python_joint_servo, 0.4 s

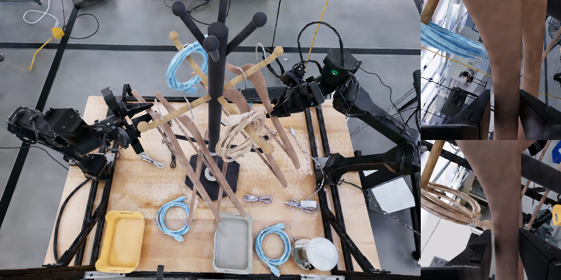R joints -33 65 76 -8 -66 67, 25 -140 469, -54 84 0, 39 25 -89, 19. L joints -20 56 72 -15 -54 64, 31 169 468, 53 -85 0, -40 -25 -88, 19. Camera -308 11 1026, 42 1 -91, 2 -100 0
right.servo_j([-0.572, 1.141, 1.319, -0.136, -1.155, 1.162])
right.gripper.move(0.019)
left.servo_j([-0.357, 0.978, 1.251, -0.255, -0.941, 1.115])
left.gripper.move(0.019)

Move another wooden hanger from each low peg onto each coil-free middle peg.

right.servo_j([-0.510, 1.136, 1.289, -0.118, -1.102, 1.156])
right.gripper.move(0.000)
left.servo_j([-0.339, 1.010, 1.234, -0.204, -0.931, 1.113])
left.gripper.move(0.001)
